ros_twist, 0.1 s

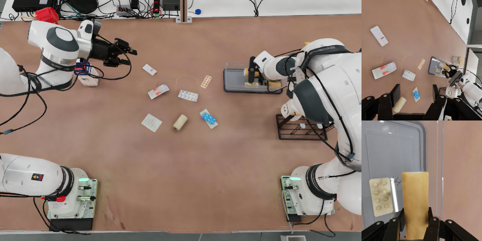R 558 -383 55, 50 -5 -86, 86 -3 51, 41. L 484 236 289, 20 -74 -64, 18 -61 77, 63. Camera -85 18 1038, 36 1 -93, 0 -100 -2

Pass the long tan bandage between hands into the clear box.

right_twist: {linear: {x: -0.003, y: -0.022, z: -0.004}, angular: {x: 0.00, y: 0.00, z: 0.00}}
right_gripper: {position: 0.001}
left_twist: {linear: {x: 0.000, y: 0.000, z: 0.000}, angular: {x: 0.00, y: 0.00, z: 0.00}}
left_gripper: {position: 0.062}
